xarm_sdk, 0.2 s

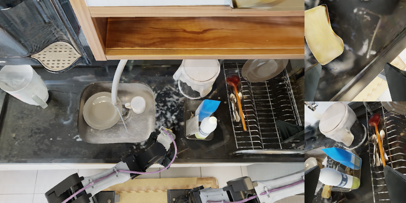R 235 -510 543, 96 14 -25, -1 -85 -53, 87. L 207 -112 254, 49 -60 -63, -67 -72 17, 86. Camera 35 -47 1291, 36 -1 -93, -2 -100 0
right.set_servo_cartesian([235.5, -510.4, 542.6, -115.2, -54.2, -60.6])
right.set_gripper_position(848)
left.set_servo_cartesian([207.3, -111.7, 254.5, 164.7, -49.0, -31.1])
left.set_gripper_position(843)

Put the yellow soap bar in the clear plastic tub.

right.set_servo_cartesian([235.5, -510.4, 542.6, -115.0, -54.3, -60.7])
right.set_gripper_position(847)
left.set_servo_cartesian([207.2, -100.6, 263.0, 169.2, -48.9, -25.6])
left.set_gripper_position(849)
